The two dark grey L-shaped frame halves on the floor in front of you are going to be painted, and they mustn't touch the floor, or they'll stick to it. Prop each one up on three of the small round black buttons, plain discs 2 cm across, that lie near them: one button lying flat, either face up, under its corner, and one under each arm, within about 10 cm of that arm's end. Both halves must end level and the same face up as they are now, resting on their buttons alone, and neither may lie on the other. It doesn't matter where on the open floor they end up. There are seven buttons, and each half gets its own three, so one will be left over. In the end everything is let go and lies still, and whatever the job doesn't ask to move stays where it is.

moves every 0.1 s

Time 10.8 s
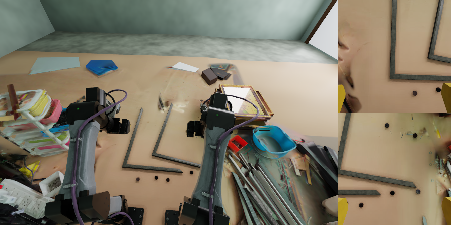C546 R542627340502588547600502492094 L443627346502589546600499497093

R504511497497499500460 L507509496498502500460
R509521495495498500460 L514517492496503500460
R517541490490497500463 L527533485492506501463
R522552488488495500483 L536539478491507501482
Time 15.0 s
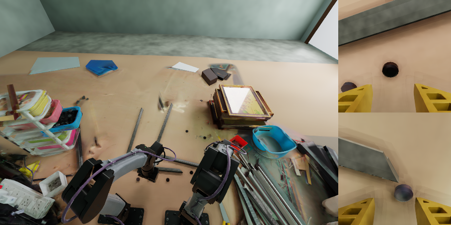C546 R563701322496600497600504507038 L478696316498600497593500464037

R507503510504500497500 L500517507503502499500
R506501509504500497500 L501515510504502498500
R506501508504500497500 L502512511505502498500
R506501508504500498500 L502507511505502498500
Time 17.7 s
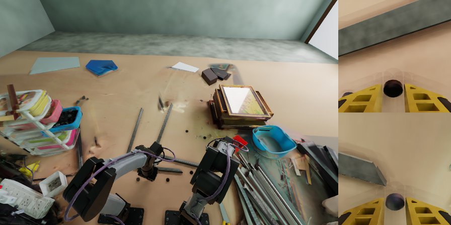C546 R566696326500600501600500506017 L478696319500600500593500464017

R495465466500530501490 L459460522501483500490
R494487455499539502490 L440474525498477501490
R491508452498542503504 L435484525497477501490
R488527463496530504500 L434489528498477500490
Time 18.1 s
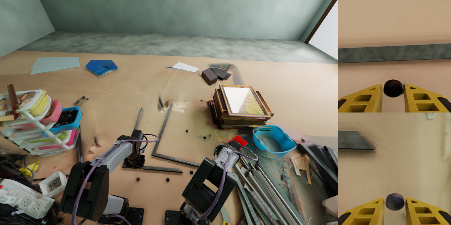C546 R566692315500600501596501474017 L459690329500600501600500493017

R491533480498519502500 L435493531498477500490
R497526496501510499490 L436493534499477500490
R501523502502506498490 L436493536500477500490
R501516502502504499504 L442501533501479500490
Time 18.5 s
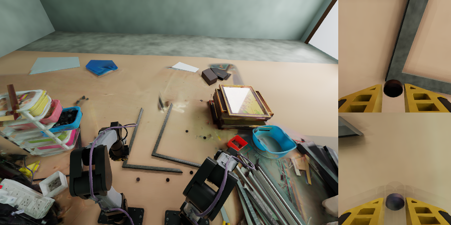C546 R564699312498600500593501464017 L436690341500600499597500523017

R500511500501503499500 L448510529501481500490
R499507499 L469520520501488500490
R498506498500503500490 L484524516502494501490
R497506496 L494519513503497502490
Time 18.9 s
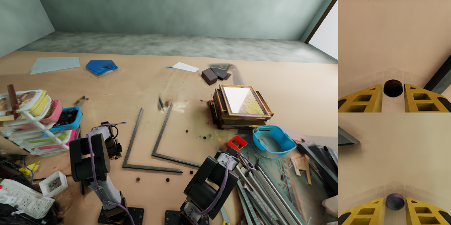C546 R565700313499600501593501463017 L426697345501600498594500535017

R496505496500502500504 L497517510503498502490
R497504496 L500512506
R498502498 L500507505
R500500501501501500490 L501503504
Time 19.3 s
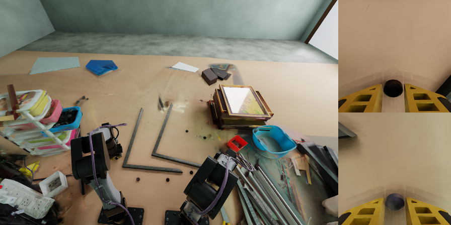C546 R564701311499600500592501462018 L426700347500600499594500535017

L501502503
R500499501500500500504 L502502502
L502502501
L501502501
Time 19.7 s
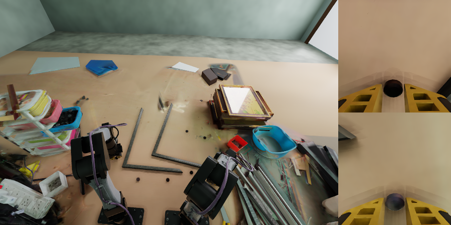C546 R564701312499600500592501461018 L425700347500600500593500536017

R500499500500500500490 L501502500
hold
R500499500500500500504
hold
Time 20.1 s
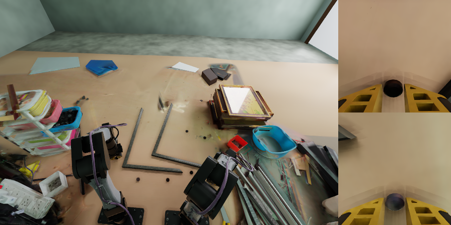C546 R564701312499600500592501461018 L426701347500600500593500537017

R500498500500500500520 L501500500500501500525
R500498500500500500520 L500499500500500500525
R500497500500500500513 L500499500500500500518
R500497500 L500498500
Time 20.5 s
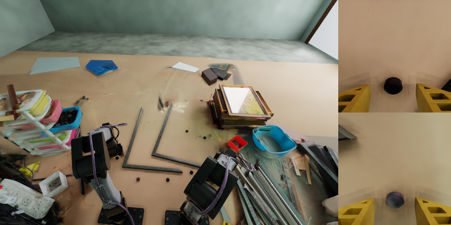C546 R564701312499600500592501461037 L426701347500600500593500537041

R500486500 L500488500
R499476500 L500478500
R484464501503495499500 L502458500502502501500
R468458501505491499500 L504437502504504502500
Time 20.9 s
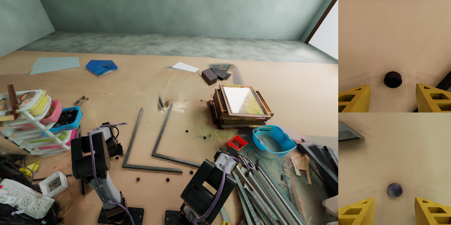C546 R563695313502600503593500463037 L426697347501600499593500536041

R442469499507484500500 L508418502510508504500
R425484497507480501500 L513409500514512505500
R414500492506479503500 L518410494515515504500
R414505492506480504500 L520413492514517504500
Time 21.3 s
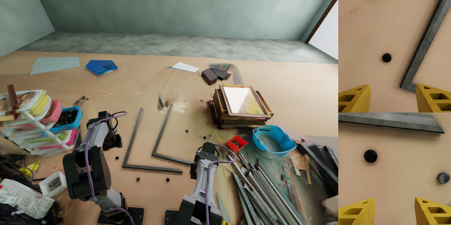C546 R541688315504599515599498489037 L429672349496599515596500528041

R418504495508482504500 L519419492513517503500
R421502497509484504500 L520423492513517503500
R427504499510487504500 L518437492511514502500
R434506503511490503500 L517447492510513501500
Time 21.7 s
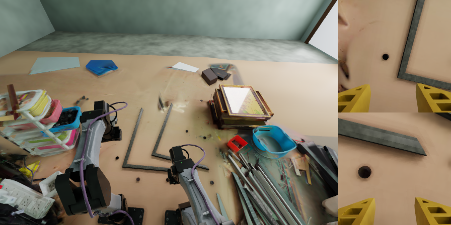C546 R513689313495598521598502518037 L433652349494596528599501515041

R454513508510496503500 L512465492506509499500
R470519511509500502500 L509476494505507499500
R487515512507504501500 L507482495504505499500
R493507512506503501500 L506483497505505499500
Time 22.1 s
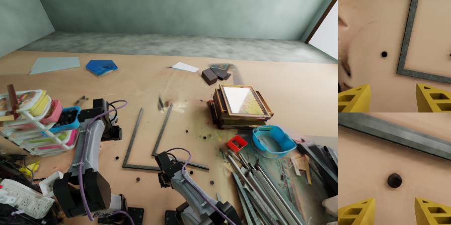C546 R504694313493597525598501521037 L435649347495596528599501512041

R494500512506502502500 L506483498505504499500
R496500509505501501500 L505483499506504499500
R498501507504501500500 L504484499505503500500
R498501505503500500500 L503488499504502500500
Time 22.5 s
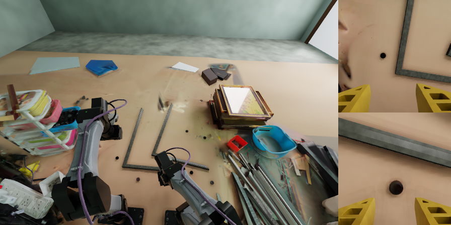C546 R504694315492596528598502519037 L436646347497595531600500509041

R498502503 L501495500
R499502502
hold
hold
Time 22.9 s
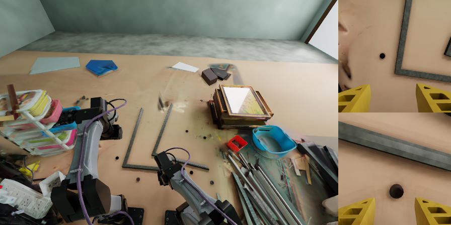C546 R503694316492595530598502520037 L436645347497595532600500508041

hold
hold
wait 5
R501507499
R501513500
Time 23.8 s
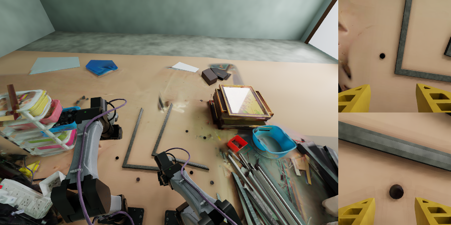C546 R504695316493595529598501520037 L436645347497595532600500508041

R501517500
R499515503
R497510505
R496506506
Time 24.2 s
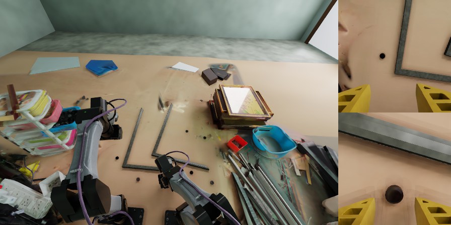C546 R504701315494596528598501520037 L436645347497595532600500508041

R496502506
R497500505
R498499504
R499499502
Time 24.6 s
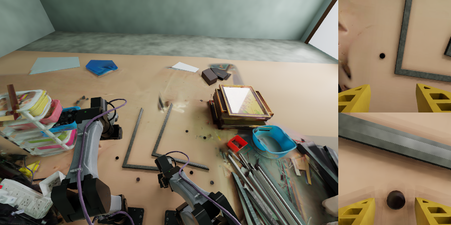C546 R504701316493595529598501520037 L436645347498595532600500508041

hold
hold
R500500501500500500474
R500500501500500500474
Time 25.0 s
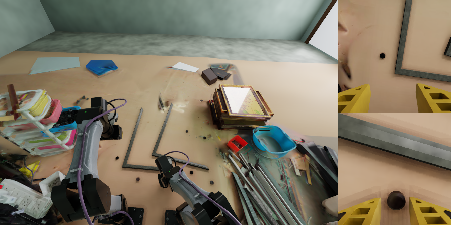C546 R504701316493595529598501520021 L436645347498595532600500508041

R500500501500500500486
R500500501500500500493
R500500500500501500493
R500500500500501500493
R500494500
R500488500
R501475502
R501461504
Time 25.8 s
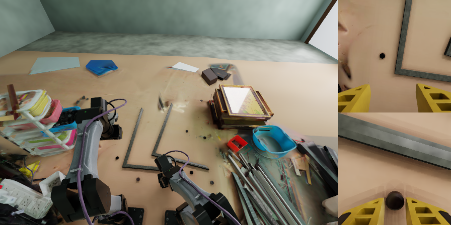C546 R503699316493595530598501520018 L436645347498595532600500508041

R512459523501503500490
R525466538499506499490
R537482550497507498504
R536491555496504499500
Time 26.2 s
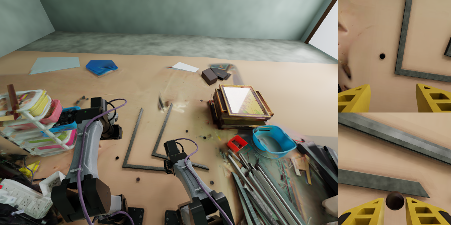C546 R514690329499595530600499508018 L436645347497595532600500508041

R533495560498502501490
R530492569502501503490
R529490574504501503504
R530490576505502503500
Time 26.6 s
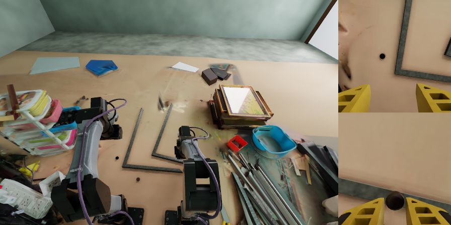C546 R528691349502596527600498500018 L436645347497595532600500508041

R531490575505503503490
R532492573504504503490
R533493572503505502504
R533494569502506502500
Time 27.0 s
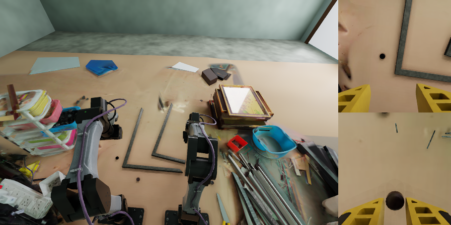C546 R541690373504595532600498493018 L436645347497595532600500508041

R530503559500506502490
R528511549498506503490
R516523527496504503504
R507529510496502503500
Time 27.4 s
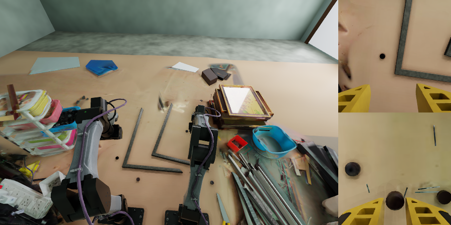C546 R551694389506595532599498487018 L436645347497595532600500508041

R499526499496500503490
R498521500
R498515501500500502504
R498512500
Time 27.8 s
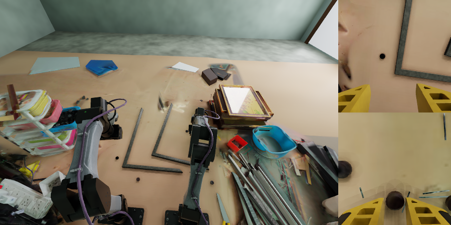C546 R551699389506595530599498487018 L436645347497595532600500508041

R498508501500500502490
R498506501
R498506500499500503504
R498506499
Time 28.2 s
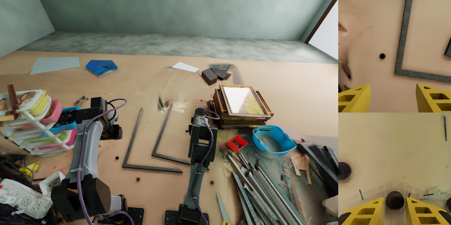C546 R551699389505595531599499487018 L436645347497595532600500508041

R498506499499500503490
R499503500
R500501500500500501504
hold
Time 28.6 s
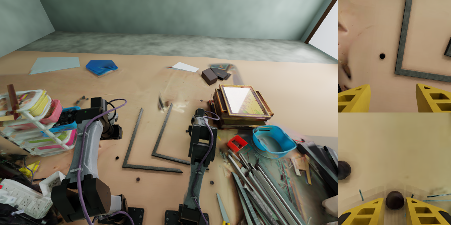C546 R550701389504595530599500487018 L436645347498595532600500508041

R500500501500500500490
hold
R500499501500500500526
R501498501500500500526
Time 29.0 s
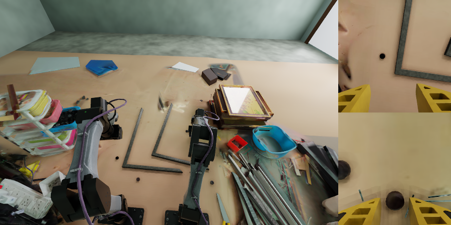C546 R550701389503595530599500487033 L436645347498595532600500508041

R501497501500500500518
R501496501
R500486501
R499475501
R482465497498501500500
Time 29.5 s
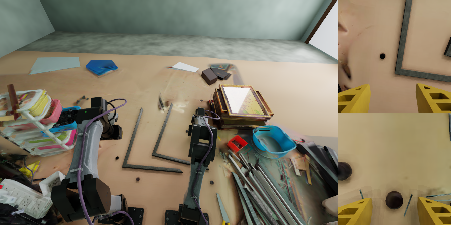C546 R551699389503595530599501487042 L436645347498595532600500508041

R464458491495502501500
R441465484492504501500
R422469480490505501500
R416474476489506500500
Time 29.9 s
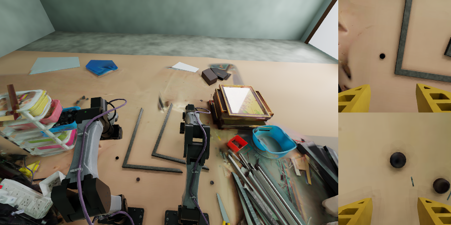C546 R532695389500597523599503487042 L436645347498595532600500508041

R421477475488509500500
R427480474488511499500
R430488473486512499500
R433500470483511498500
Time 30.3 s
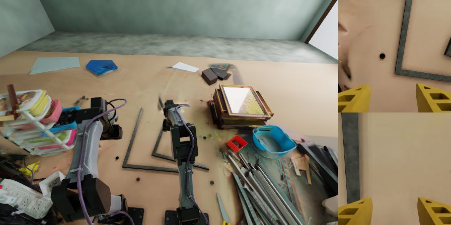C546 R505689387496599516598506483042 L436645347498595532600500508041

R436507468482510497500
R455513470484509497500
R471515473488508497500
R489510479491506497500
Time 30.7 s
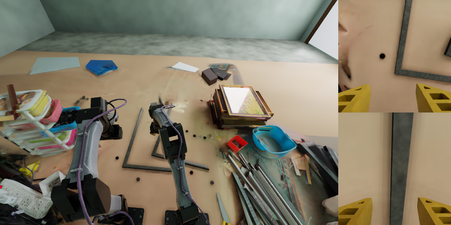C546 R488693382497600506597504478042 L436645347498595532600500508041

R498504485494505497500
R501501488495503497500
R502500488495502497500
R502500488495501497500
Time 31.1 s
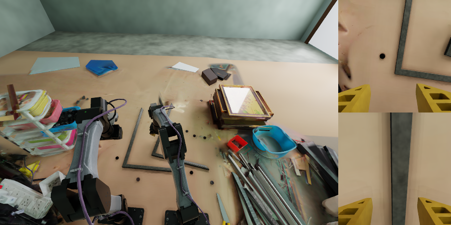C546 R488694382497600504597504475042 L436645347498595532600500508041

R502500488495501497500
R502499490496501498500
R500499494
R499499497
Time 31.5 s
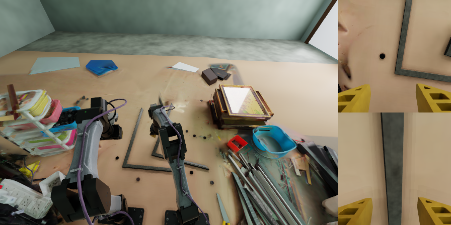C546 R489694379499600500596501473042 L436645347498595532600500508041

R498499499
R498499500
R498499500
hold
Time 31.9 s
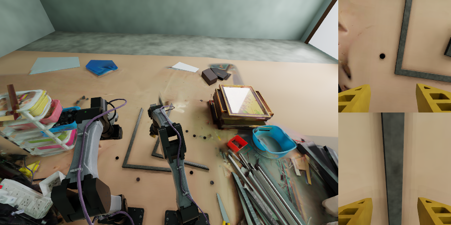C546 R489694379499600500596501473042 L436645347498595532600500508041

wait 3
R500506502
R500513502
R500518502
R500523502
R500522501
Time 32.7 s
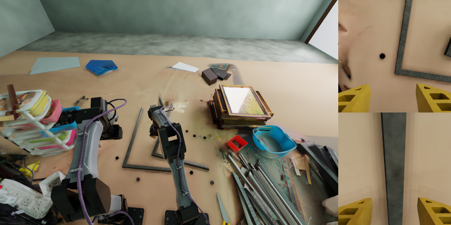C546 R489697379499600500596501473042 L436645347497595532600500508041

R500519502
R500514502
R500511502
R500509501
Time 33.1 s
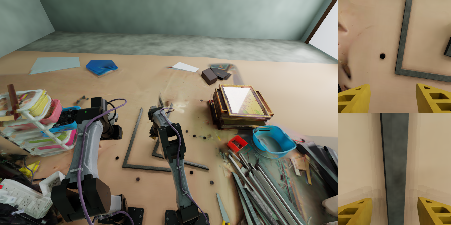C546 R489699379499600500596501473042 L436645347497595532600500508041

R500509501
R500509500
R500509500
R501508500
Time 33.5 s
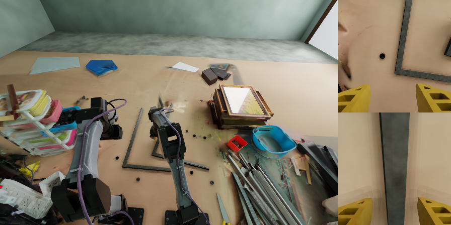C546 R489700379499600500596501473042 L436645347497595532600500508041

R500505501
R500502501
hold
hold
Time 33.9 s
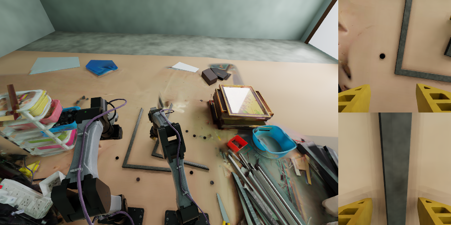C546 R488701379499600500596501473042 L436645347497595532600500508041

hold
hold
R501499499500500500460
R501499500500500500460
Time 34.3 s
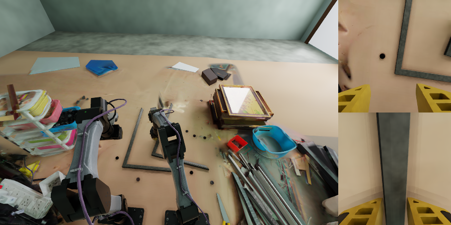C546 R489701379499600500596501473020 L436645347497595532600500508041

R500498500500500500480
R500498500500500500481
R500498500500500500481
R501492499
R501486498
R501471497499499500490
R501456496499497500490
R501452487501488500490
